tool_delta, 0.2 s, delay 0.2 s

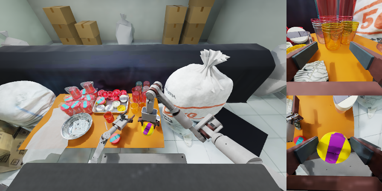R 33 642 307, 0 100 0, 97 0 -24, 76. L -120 771 497, 48 29 83, 86 0 -50, 77. Base. Camera 842, 0 73 68, 100 0 0

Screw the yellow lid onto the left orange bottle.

R500500500500500500495 L495498518500500500501 B500500500
